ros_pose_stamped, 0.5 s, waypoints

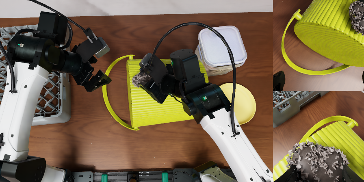R 309 -49 267, 42 63 -66, 81 -59 -5, 44. L 333 88 296, 14 -59 -80, -83 -50 23, 91. Camera 66 -15 885, 32 -1 -95, -3 -100 0
right_pose: {position: {x: 0.3094, y: -0.0494, z: 0.2675}, orientation: {x: -0.816, y: -0.404, z: -0.359, w: 0.207}}
right_gripper: {position: 0.0436}
left_pose: {position: {x: 0.3330, y: 0.0878, z: 0.2956}, orientation: {x: 0.842, y: -0.435, z: 0.206, w: 0.243}}
left_gripper: {position: 0.0906}

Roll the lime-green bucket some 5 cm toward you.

right_pose: {position: {x: 0.3165, y: -0.1297, z: 0.2490}, orientation: {x: -0.850, y: -0.346, z: -0.353, w: 0.182}}
right_gripper: {position: 0.0369}
left_pose: {position: {x: 0.3370, y: 0.0862, z: 0.2894}, orientation: {x: 0.838, y: -0.437, z: 0.200, w: 0.256}}
